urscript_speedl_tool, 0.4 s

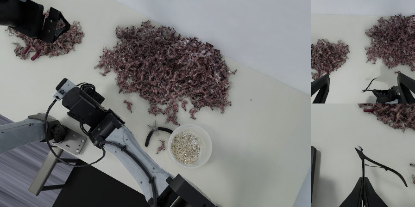R -255 670 121, -61 66 44, 59 1 81, 4. L -248 439 267, 23 88 41, 89 -2 -46, 98. Camera 753, 0 99 15, 100 0 0

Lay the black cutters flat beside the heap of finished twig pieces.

speedl(in_tool([0.039, -0.002, 0.055, -0.04, 0.00, 0.01]), a=5) # right
rq_move(254) # right
speedl(in_tool([0.000, 0.000, 0.000, 0.00, 0.00, 0.00]), a=5) # left
rq_move(0) # left
